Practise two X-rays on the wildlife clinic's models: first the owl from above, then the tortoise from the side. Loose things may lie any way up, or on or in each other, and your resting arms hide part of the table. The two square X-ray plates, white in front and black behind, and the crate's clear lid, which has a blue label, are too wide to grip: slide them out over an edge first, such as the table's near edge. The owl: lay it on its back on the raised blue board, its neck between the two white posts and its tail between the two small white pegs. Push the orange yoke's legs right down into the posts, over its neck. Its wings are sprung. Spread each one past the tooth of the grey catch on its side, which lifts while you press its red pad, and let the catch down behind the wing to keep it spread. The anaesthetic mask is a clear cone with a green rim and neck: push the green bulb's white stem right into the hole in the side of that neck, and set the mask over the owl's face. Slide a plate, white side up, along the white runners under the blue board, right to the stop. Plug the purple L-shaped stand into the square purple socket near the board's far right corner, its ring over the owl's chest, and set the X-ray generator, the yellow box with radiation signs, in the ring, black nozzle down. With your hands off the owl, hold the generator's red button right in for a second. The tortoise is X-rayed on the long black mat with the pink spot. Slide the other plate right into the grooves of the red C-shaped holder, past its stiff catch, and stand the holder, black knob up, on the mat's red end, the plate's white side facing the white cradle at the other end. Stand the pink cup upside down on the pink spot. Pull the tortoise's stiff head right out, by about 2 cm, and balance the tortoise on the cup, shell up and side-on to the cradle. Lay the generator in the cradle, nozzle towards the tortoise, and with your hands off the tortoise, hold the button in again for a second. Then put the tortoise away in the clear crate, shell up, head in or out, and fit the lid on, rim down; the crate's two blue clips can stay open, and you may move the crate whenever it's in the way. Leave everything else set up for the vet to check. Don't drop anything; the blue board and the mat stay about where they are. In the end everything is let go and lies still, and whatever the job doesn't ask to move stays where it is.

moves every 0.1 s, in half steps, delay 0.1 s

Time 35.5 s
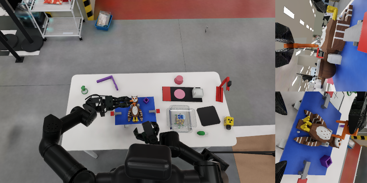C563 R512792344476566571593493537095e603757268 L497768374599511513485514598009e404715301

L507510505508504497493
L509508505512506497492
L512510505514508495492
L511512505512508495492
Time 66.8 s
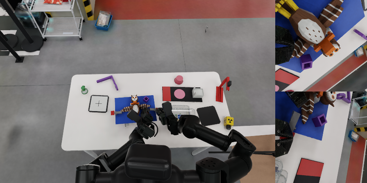C563 R539794371477569568595500532000e626730285 L516796372500566575562441552000e452766268

R498488500 L503494506
R498476500 L503494506
R500448502 L503494506e488494519
R503426506 L502494504e486494523
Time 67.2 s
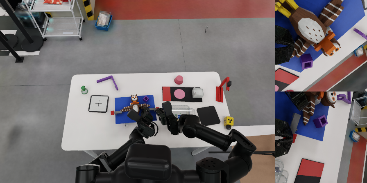C563 R539792369476570567595501533000e626729286 L516796372500566575562441552000e452766269

R503442512 L502494504
R503466516 L502494504
R503488508 L501494492
R503490508 L500492480
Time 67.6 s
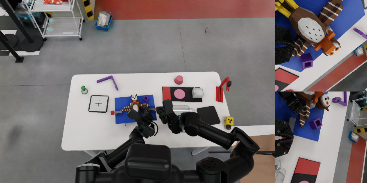C563 R539785369476570567594501533000e628726287 L516795373500566575562441552000e451765270

R503490510 L503490470
R503490510 L505488463
R503490508 L507480463e484498499
R503494506 L507476467e484498503
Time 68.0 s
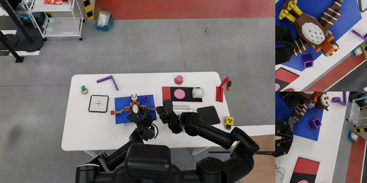C563 R539785370476570568595500533000e628726287 L515793368499565576562441552000e449766268

R500496504 L508472475
L506476481
L507482483
L507488483
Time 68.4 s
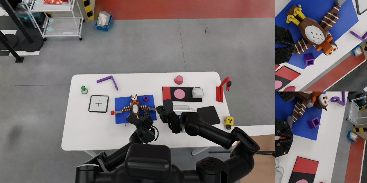C563 R539784370477569568595500532000e628726287 L515788364499565576561441552000e448766268

L507490483
L507490483
L507490483
L507492485
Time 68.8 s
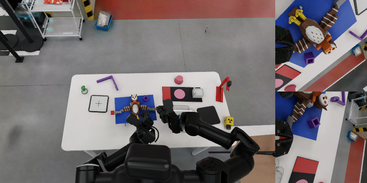C563 R539784370477569568595500532000e628726287 L515785362499565576561440552000e448766268

L507498489e505502489
L507502491e505502491
L505502491
L505500493
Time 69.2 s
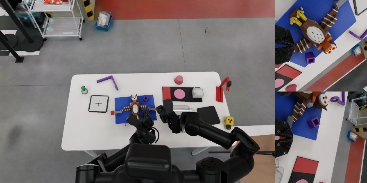C563 R539784370477569568595500532000e628726287 L515784361499565576562441552000e448766267

L506500495
L506502495
L506502495
hold
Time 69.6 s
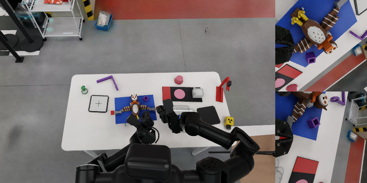C563 R539784370477569568595500532000e628726287 L516784361500565576562441552000e448766267

hold
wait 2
R519502490495492494540 L475484510500502504540
R538502480491484489540 L452468520501506508540
R554498479493480487540 L436454530505506510540
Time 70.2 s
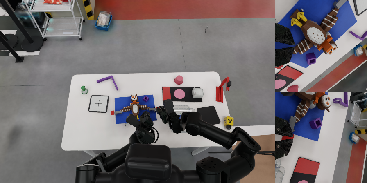C563 R541785369475572565593499536016e629724286 L513783361500566575564442551016e446765268

R537496489495488492524 L458466522505504508523e472494505
R539498486495488490512 L458470520505504508511e476494500
R542500478491482489505 L450470521503506508500
R554498479493482487500 L434462528503506512500
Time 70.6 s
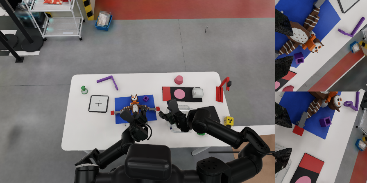C563 R548785365473577558588495547048e634717284 L504777365500565576569445547047e438763270

R537498489495488490500 L456470522503502508500
R537500485495488490500 L454476522505502508500e476492498
R542500480493482489500 L446482523503508510500e463488493
R554500479491480487500 L426480529503506512500
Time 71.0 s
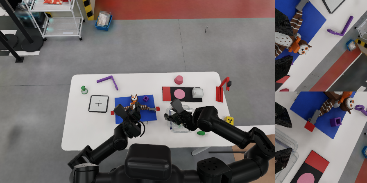C563 R554785362472580553583493555048e636711282 L496772369498564577573448544048e431761272

R537498489495488490500 L450484521503502508500
R539498488495490490500 L452488522505504510500
R542502476491484489500 L444494525503508512500
R552500477491482487500 L422494531503506514500
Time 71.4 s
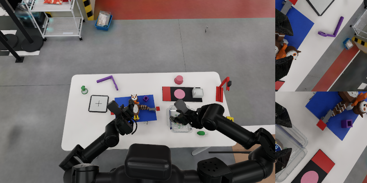C563 R564785357473586544574490566048e639706280 L484770374498562578579453539048e421756272

R535498485495488492500 L450492523503504508500
R535498485495488492500 L450496521503504510500
R542502476491482489500 L442500525503508512500
R552502473491480485500 L422498531503506514500
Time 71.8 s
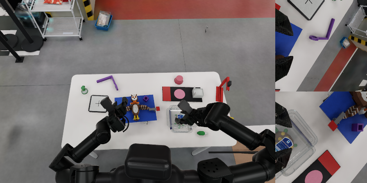C563 R570785355473589538567489573048e640703278 L475770377498561579583457535048e412751272

R532502481493488491500 L448496521503502510500e473478490
R532502481493488493500 L450498521503504510500
R544502476491484489500 L442502523503508510500
R554502471491482487500 L420502529503506514500
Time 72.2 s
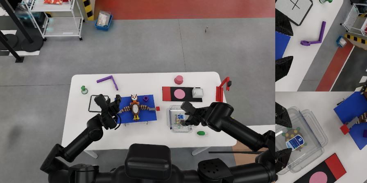C563 R579785351476593529556488582048e641700275 L462769383497559581588464530048e404744271

R532502479493488493500 L447502519501504510500
R532504479493488493500 L449502519501504510500
R542506476491482489500 L442500523503506512500
R552506471491480487500 L422498529503506514500
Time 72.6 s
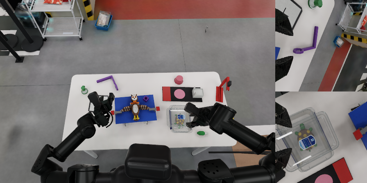C563 R587785347480595522545489589048e642697272 L451770387497557582592470525048e398737269

R532504477493488493500 L449500519501504508500
R532512477493490493500 L448502521501504510500
R542520474491484489500 L444506525503508512500
R551528467489480487500 L422504529503506514500
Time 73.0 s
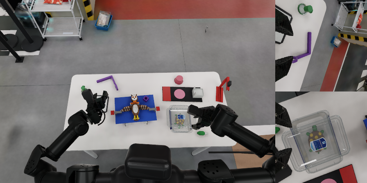C563 R593786344484597518536489593048e643695269 L442770391497556583595475521048e393732268

R534520477491488493500 L449504517501504508500
R534532477491490493500 L451512518501502510500
R542546476491484489500 L448524523503506510500
R551558465489484487500 L432534524501506512500
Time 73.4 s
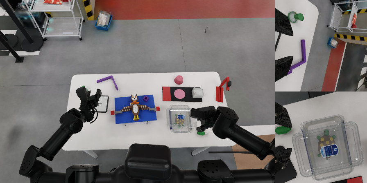C563 R602791340490599511522492597048e643695267 L430771396496554584597482516048e390727268

R532540475491490493500 L453526512499504508500
R532542477491490493500 L463534511501504508500
R538552478493486491500 L459542516503504508500
R541566468489484491500 L449558517499504508500
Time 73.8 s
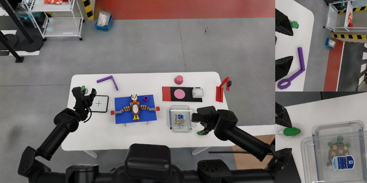C563 R609800337496600506512495599048e643696266 L420777400496552585599488512048e390726267

R528546475491490493500 L467542509499502506500
R513520485496498496500 L469542511501502506500
R501504492 L469552515503504506500
R501502494 L461564512499502506500
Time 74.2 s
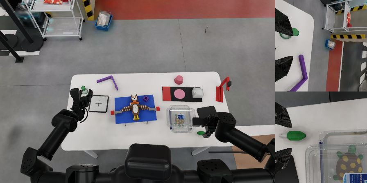C563 R613807334500600502506498600048e643698267 L413786403496551586599493509048e391728268

R501502494 L473546509
R501502494 L477532510500502502500
R501502494 L481530510502504504500
R502502496 L480532506
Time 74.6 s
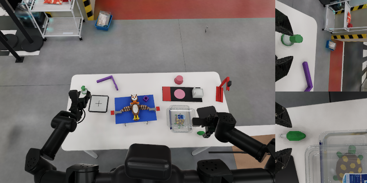C563 R613807334500600502506498600048e643698267 L407794405496551586600496507048e394731270

L484528505498502502500
L486520505
L490516505500500502500
L494516503
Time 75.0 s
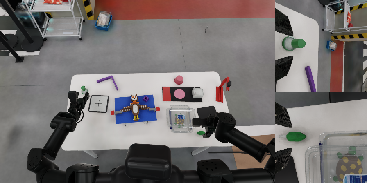C563 R613807334500600502506499600048e643698267 L403799406496551586600498506048e395733271

L496516502500502502500
L492514505
L492514505
L496508502
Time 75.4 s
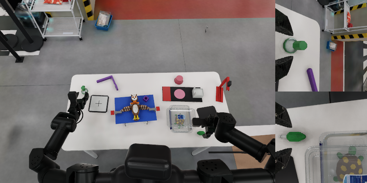C563 R613807333500600501506499600048e643698267 L402801407496550586600500505048e396734272

L500504500
hold
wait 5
R500524500 L499508516
R500544502500498500500 L499514528
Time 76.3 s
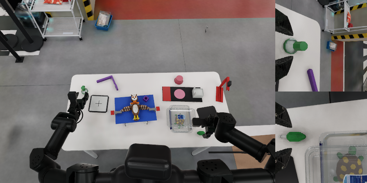C563 R614807334500600502506498600048e643698267 L402802408496550586600500505048e397735273

R496550500 L499512530
R496530500 L498506518
R496522500 L498506518
R494522503 L498510522502500502500
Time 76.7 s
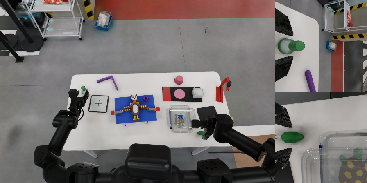C563 R614814333500600501506499600048e642702269 L401804412496550586600499505048e400737277

R494524501 L498510522
R494520503 L500508518
R496514502 L497504514
R496508502500498502460 L499502514
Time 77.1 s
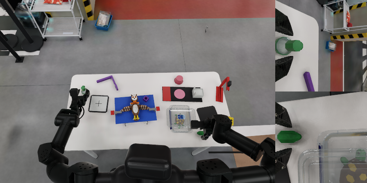C563 R614819333500600501506499600048e642704270 L401807416496549587600500505048e404738281

R496504502500498502460 L499504512
R500500500500500500460 L500500500
R500500500500500500474 L500500500
R498502502500500500474
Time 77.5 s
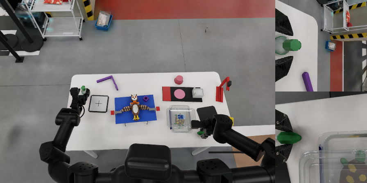C563 R614818333499600500506500600027e642703270 L401807418496549587600500505048e405739282

R496500502500500500474
R496498502
R494498503
R494498503
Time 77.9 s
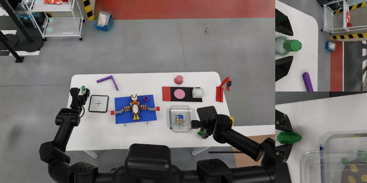C563 R615818332500600500506500600027e642703270 L401807418496549587600500505048e405739282

R494478503 L499500506
R496464502 L499502510
R503458506 L499500512
R502474504 L499500506
